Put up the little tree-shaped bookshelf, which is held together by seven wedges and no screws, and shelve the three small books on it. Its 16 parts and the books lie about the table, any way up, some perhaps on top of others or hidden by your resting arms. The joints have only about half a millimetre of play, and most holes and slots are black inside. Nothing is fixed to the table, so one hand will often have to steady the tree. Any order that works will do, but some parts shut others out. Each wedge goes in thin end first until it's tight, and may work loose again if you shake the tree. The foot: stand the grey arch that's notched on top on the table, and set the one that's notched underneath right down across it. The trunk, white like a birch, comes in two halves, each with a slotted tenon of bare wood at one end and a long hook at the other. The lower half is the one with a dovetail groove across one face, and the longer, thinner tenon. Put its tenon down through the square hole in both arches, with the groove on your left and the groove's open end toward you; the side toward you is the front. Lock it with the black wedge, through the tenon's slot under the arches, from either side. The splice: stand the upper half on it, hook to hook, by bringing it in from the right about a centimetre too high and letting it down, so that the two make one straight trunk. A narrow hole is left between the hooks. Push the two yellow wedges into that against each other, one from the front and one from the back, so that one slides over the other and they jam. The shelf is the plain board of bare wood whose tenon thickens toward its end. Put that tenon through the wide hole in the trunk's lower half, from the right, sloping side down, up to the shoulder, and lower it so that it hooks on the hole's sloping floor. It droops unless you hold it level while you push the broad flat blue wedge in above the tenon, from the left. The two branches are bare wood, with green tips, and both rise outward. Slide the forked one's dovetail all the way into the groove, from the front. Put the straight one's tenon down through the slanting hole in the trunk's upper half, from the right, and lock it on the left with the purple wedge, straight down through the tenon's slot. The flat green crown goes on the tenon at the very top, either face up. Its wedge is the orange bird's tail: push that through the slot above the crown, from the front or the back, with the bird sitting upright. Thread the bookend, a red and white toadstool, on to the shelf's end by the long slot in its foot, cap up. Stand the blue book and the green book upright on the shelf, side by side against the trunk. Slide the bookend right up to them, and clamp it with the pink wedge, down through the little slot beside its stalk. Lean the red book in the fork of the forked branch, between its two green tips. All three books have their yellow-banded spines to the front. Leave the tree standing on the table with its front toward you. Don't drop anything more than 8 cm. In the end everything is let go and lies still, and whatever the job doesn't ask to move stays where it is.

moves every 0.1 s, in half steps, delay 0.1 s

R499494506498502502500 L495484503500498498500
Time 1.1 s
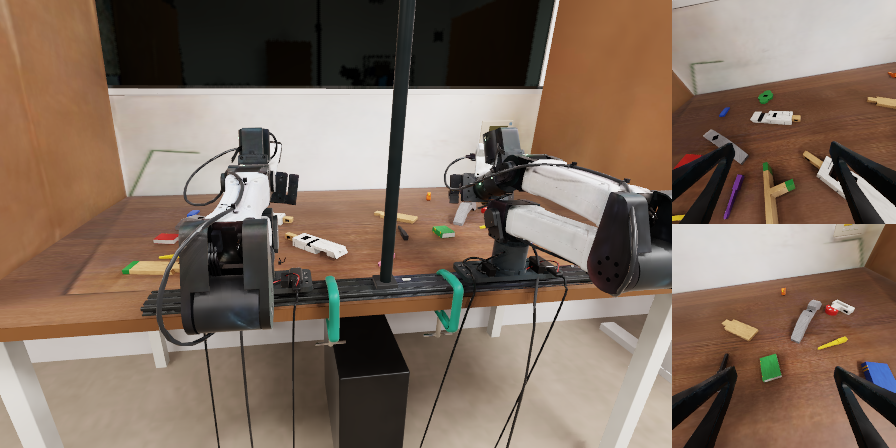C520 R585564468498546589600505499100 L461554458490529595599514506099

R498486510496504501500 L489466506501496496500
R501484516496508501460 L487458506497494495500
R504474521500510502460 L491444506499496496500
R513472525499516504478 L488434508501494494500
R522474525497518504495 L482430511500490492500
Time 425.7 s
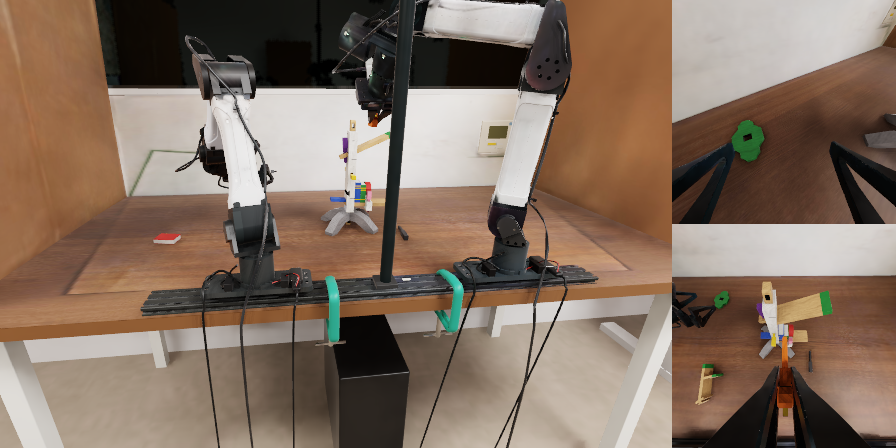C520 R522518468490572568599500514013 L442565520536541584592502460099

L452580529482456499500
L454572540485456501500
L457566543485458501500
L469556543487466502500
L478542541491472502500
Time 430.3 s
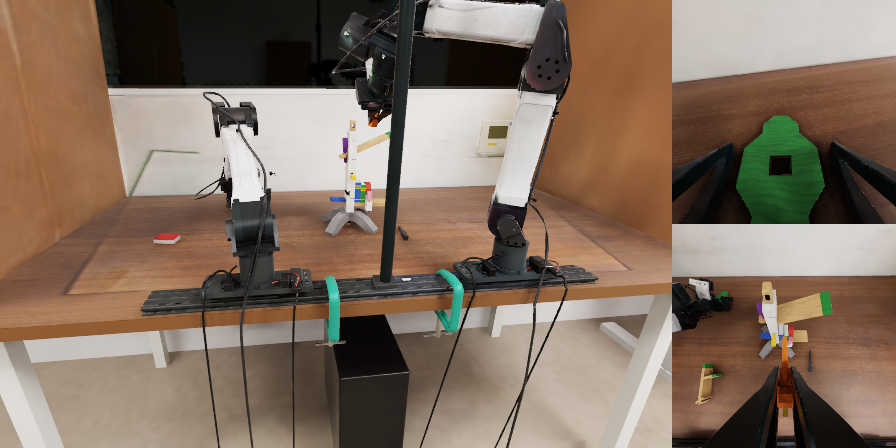C520 R522518468490572568599500514013 L431592549505549587600501494099

L498502500500500500461
L500502500500500500483
L500500500500500500490
L500500500500500500490
L500500500500500500490
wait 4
L497466504502500502490
L497430506506500503490
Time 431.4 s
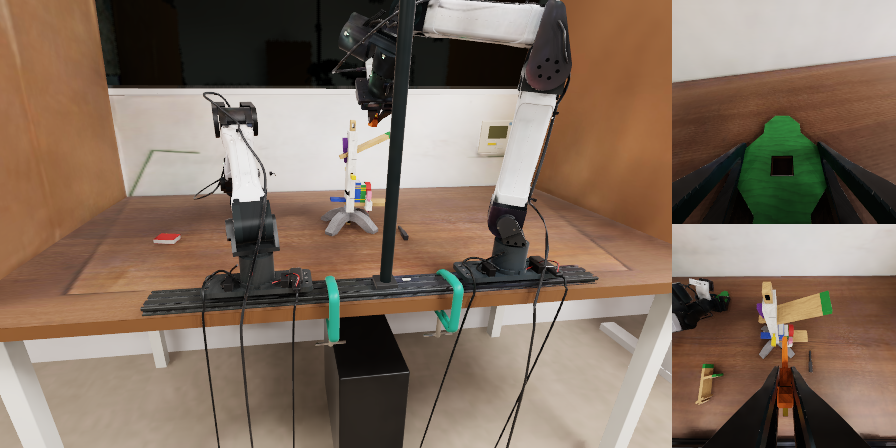C520 R522518468490572568599500514013 L431592549505550587600501494072

L492400498507504503490
L485370491509510504490
L507352477511522504490
L528348463511532504490
L561348457513542505490
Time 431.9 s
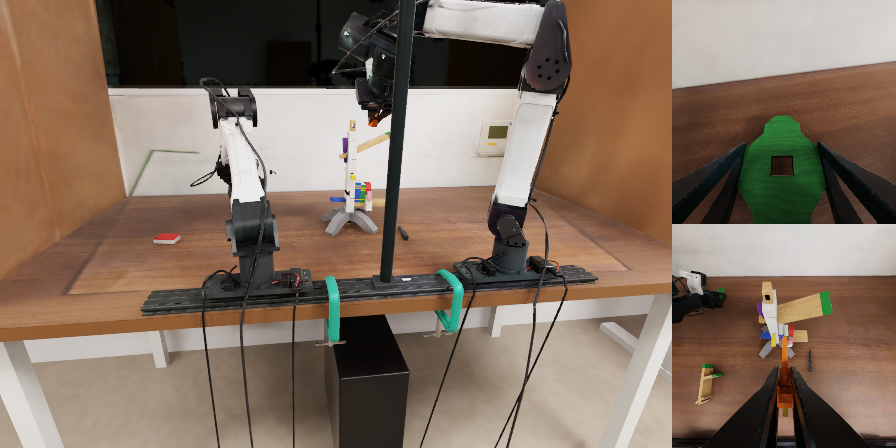C520 R522518468490572568599500514013 L431582546509554584600499490072

L591358452511550504490
L583378459513546505490
L570388467517540507490
L560398473517536505490
L554398474517534505490
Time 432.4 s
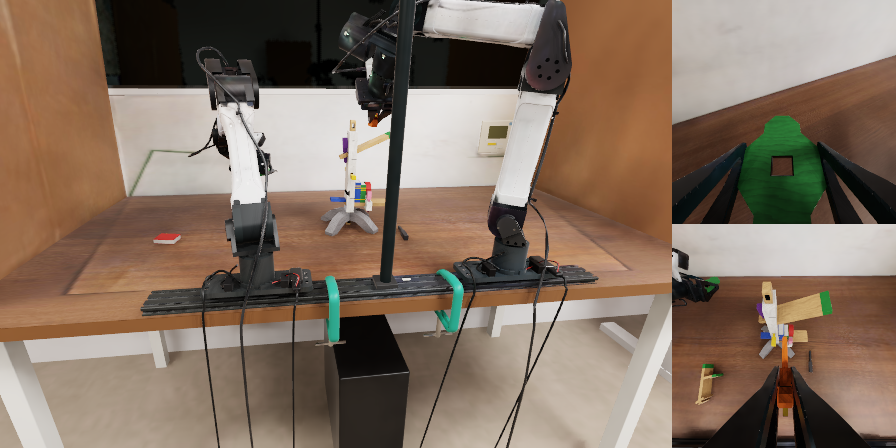C520 R522518468490572568599500514013 L442562539526553581595499470072

L564388464517538505490
L576370456517544505490
L590358448519548506490
L568378466525538507490
L568386464524538505490
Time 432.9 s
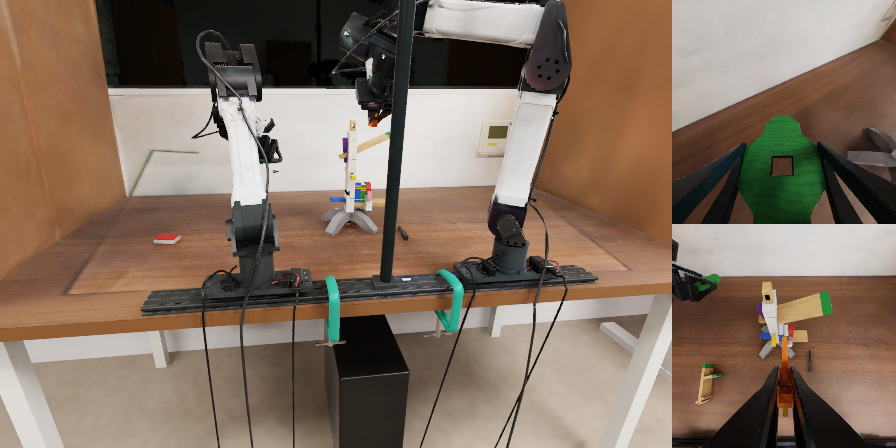C520 R522518468490572568599500514013 L453550530542555573588496452072

L575396451516542503490
L589388442516548501490
L597368439524552503490
L600360436528554501490
L600362434528554501490
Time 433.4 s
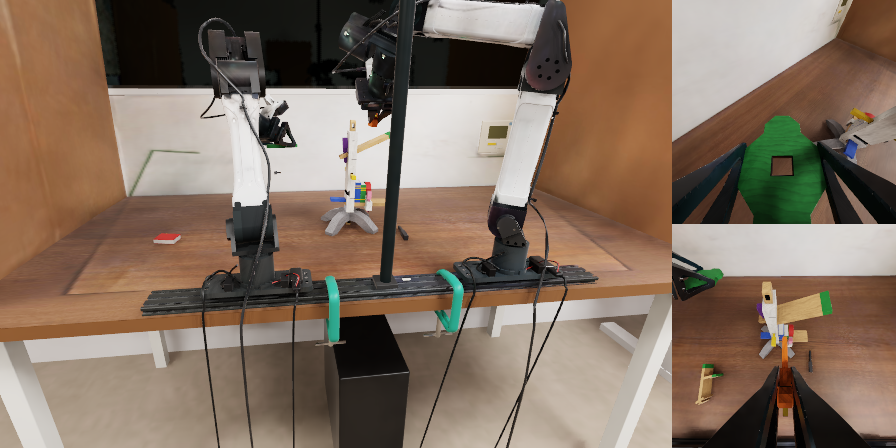C520 R522518468490572568599500514013 L467537520558556559574493434072

L601370432529554499490
L594386437529550499490
L587398442527546497490
L578408446525542497490
L577416448523542496490
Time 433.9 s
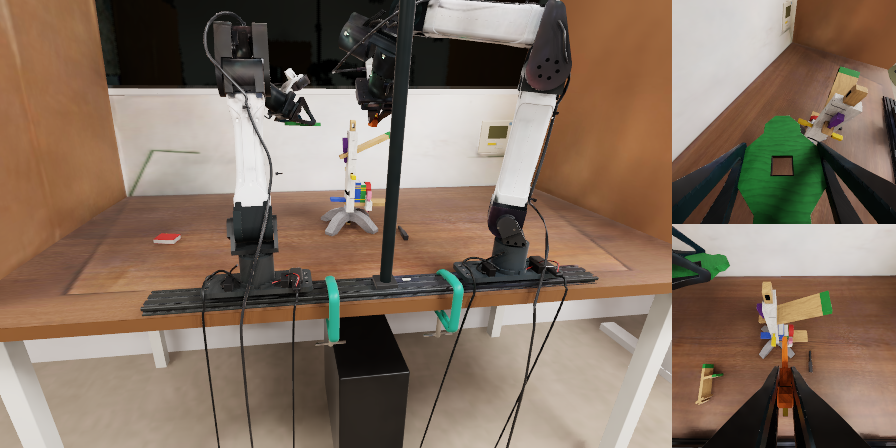C520 R522518468490572568599500514013 L484521508572555542553494415072

L579426450522542494490
L576440456520540494490
L579462460516540493490
L580472465514540492490
L576478468512536492490
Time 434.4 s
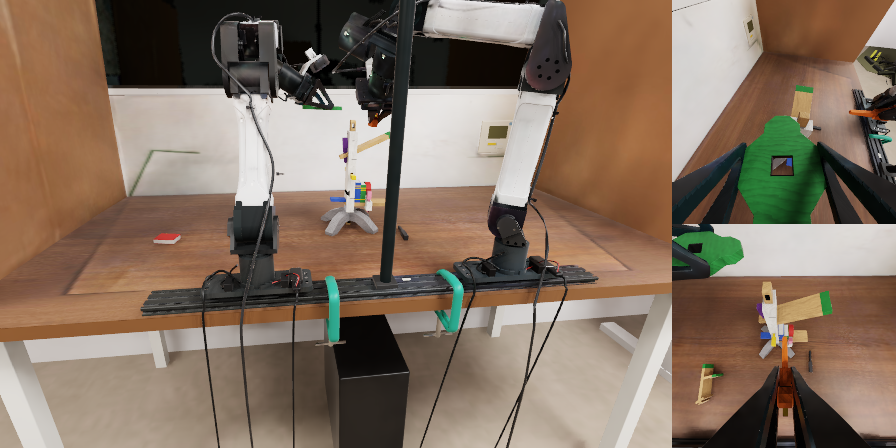C520 R522518468490572568599500514013 L499511499580554526532499405072

L553478478512528492490
L542486486510518492490
L538492493510514492490
L538498493508512491490
L535506488502510492490
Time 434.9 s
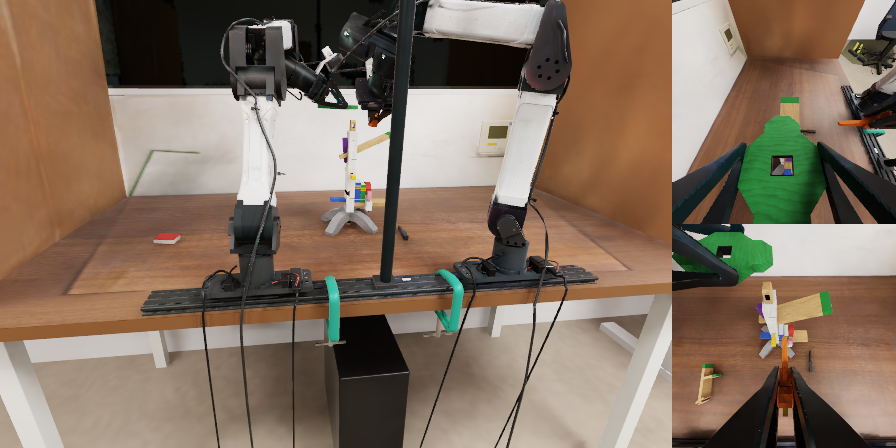C520 R522518468490572568599500514013 L508510497583553518519503402072

L529506487499508494490
L527502487497506493490
L525500488499504494490
L522502490497504493490
L521500488497504493490
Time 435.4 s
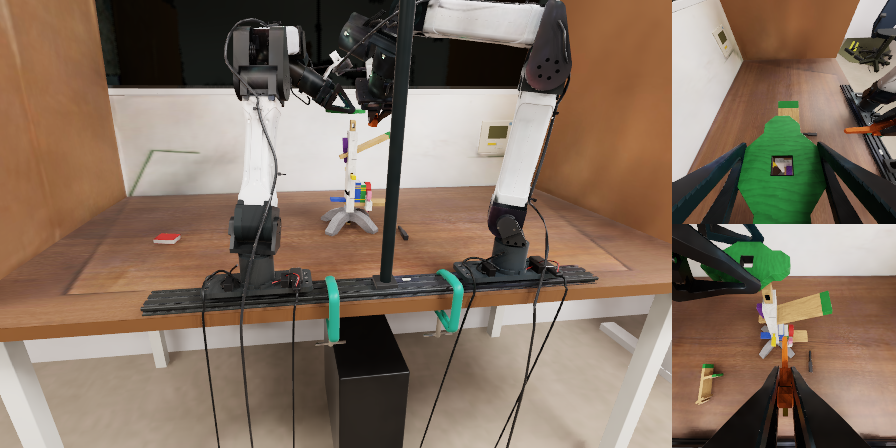C520 R522518468490572568599500514013 L513513498584552516516504401072

L517496487499504494490
L513496486499504496490
L509492485
L507492487
L507492487
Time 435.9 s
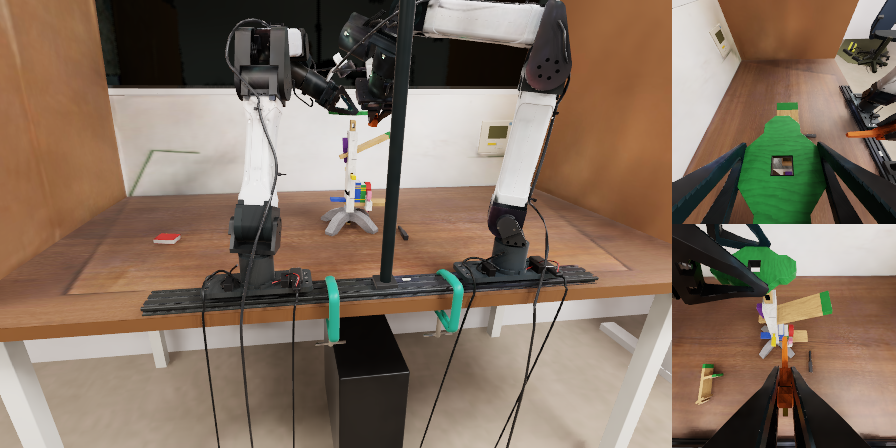C520 R522518468490572568599500514013 L515514498584552515516503401072

L507492487
L505492487
L504488489
L504484491503502494490
L503484493503502494490
L501486494
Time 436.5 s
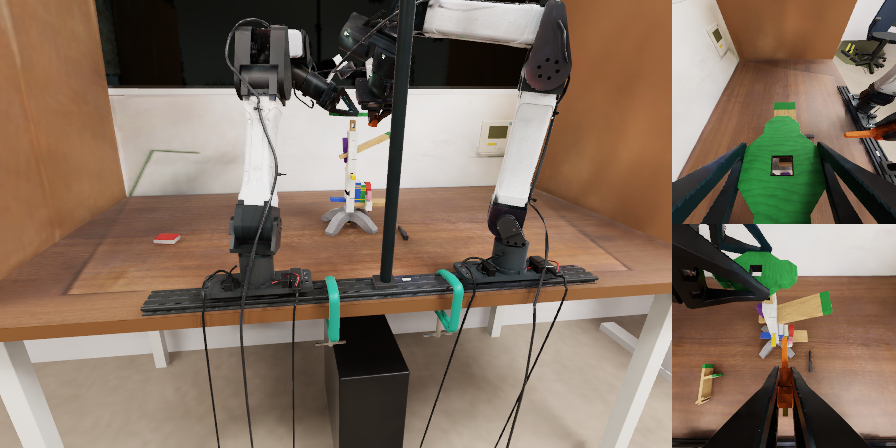C520 R522518468490572568599500514013 L515514497585551514515502401072

L500494498
hold
hold
hold
L504506503
L508510502502498502490
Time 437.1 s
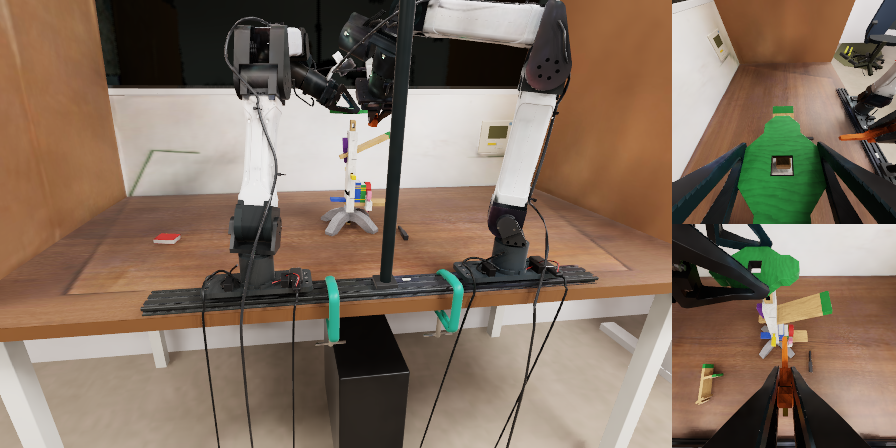C520 R522518468490572568599500514013 L516513496586550514514503401072

L510512500
L509514498
L506516499497498506490
L504518501497498506490
L504514503499498506490
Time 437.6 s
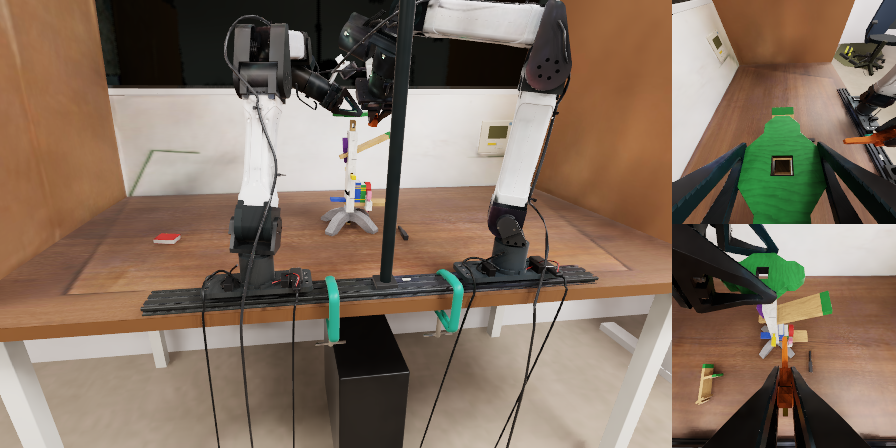C520 R522518468490572568599500514013 L518515496586549513514503401072

L499512504499496506490
L497508504499496506490
L497508504499496506490
L497506504499498506490
L497506504
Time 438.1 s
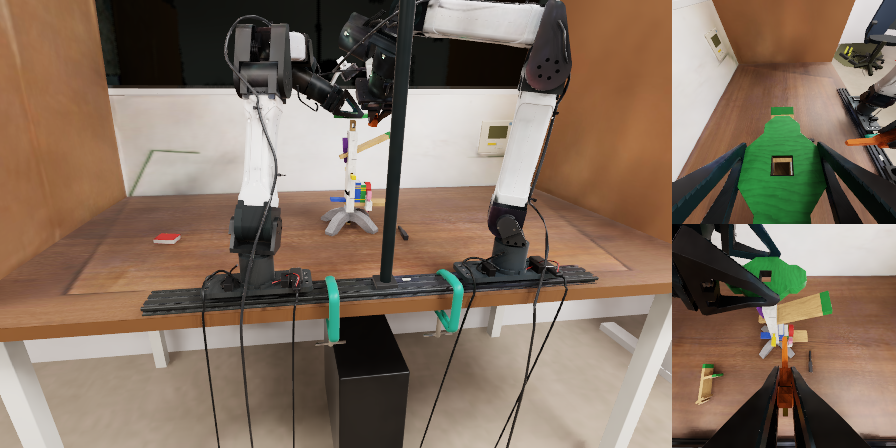C520 R522518468490572568599500514013 L518516496586549513514502401072

L497504504
L497504504
hold
hold
hold
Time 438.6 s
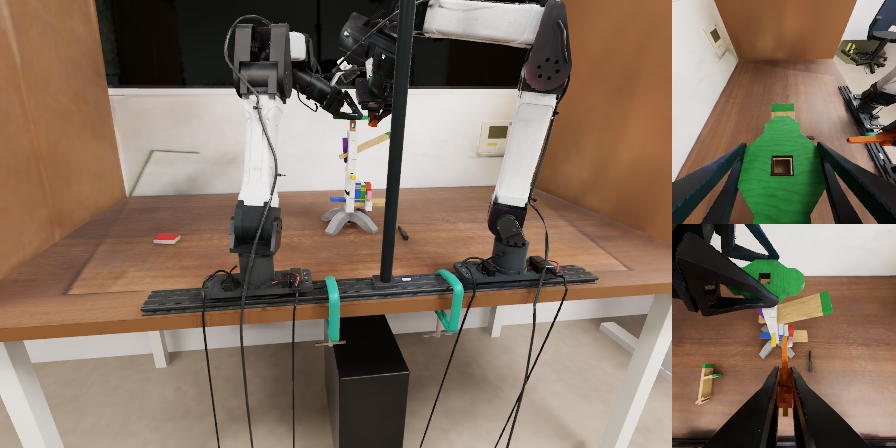C520 R522518468490572568599500514013 L518517496585551514515502401072

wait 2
L502504502
L502504502
L502504502
L502506502
L500506502
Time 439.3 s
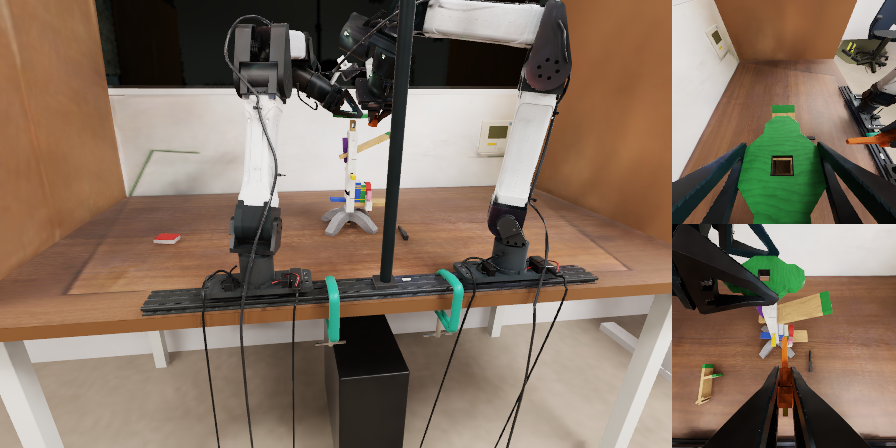C520 R522518468490572568599500514013 L518516496585551514515503401072

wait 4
L500504498
L501508496
L501512496
L501516496
L501518496
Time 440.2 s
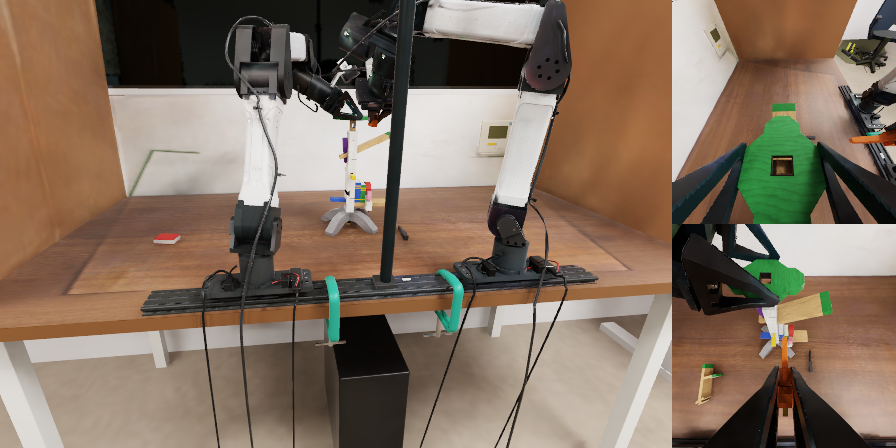C520 R522518468490572568599500514013 L518517497585552514515502401072

L499518494
L499514494
L499510494
L499510494
L498510491
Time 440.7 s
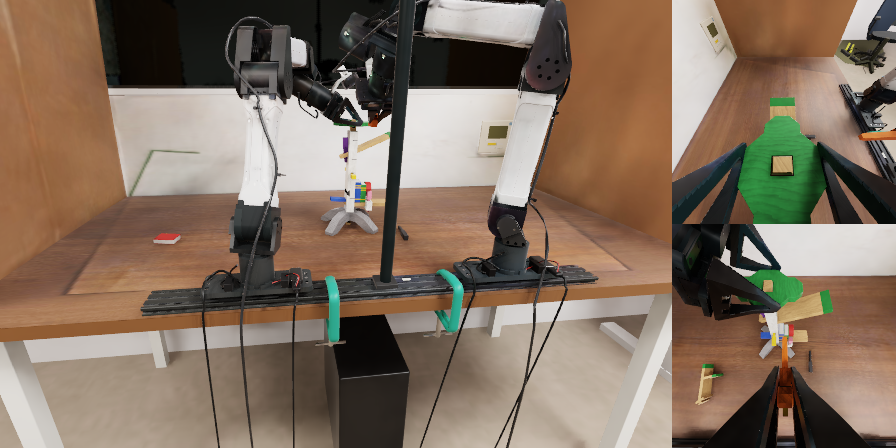C520 R522518468490572568599500514013 L518522497585552513515501401072

L498510491
L498506491
L498502491
L498500491
L498504491
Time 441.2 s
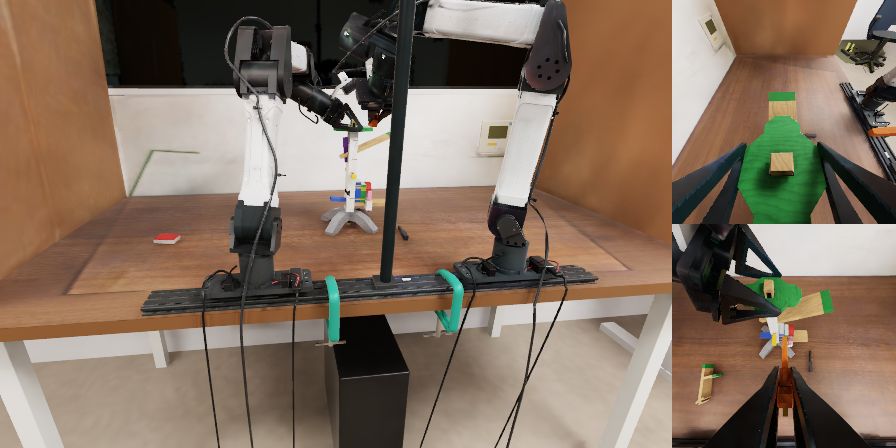C520 R522518468490572568599500514013 L518524497585552513514501401072

L498506491
L498504491
L498506491
L498506491
L498506491
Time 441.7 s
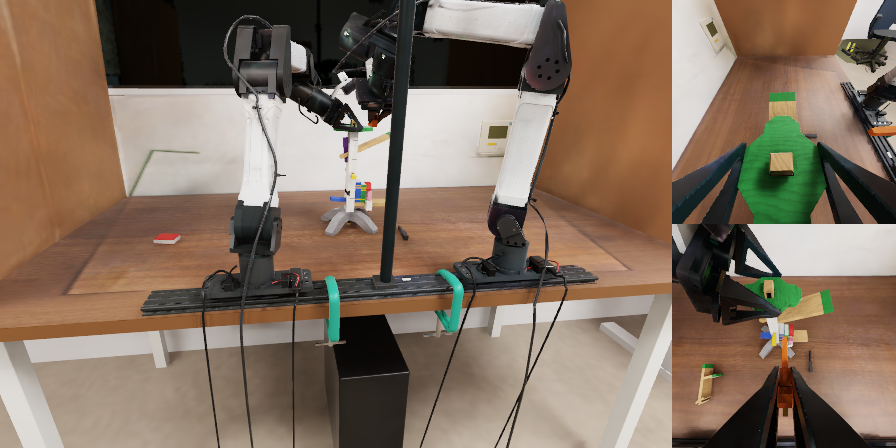C520 R522518468490572568599500514013 L518524497585551513514502401072

L497506493
L497506493
L497504495
L500500500
L500500500
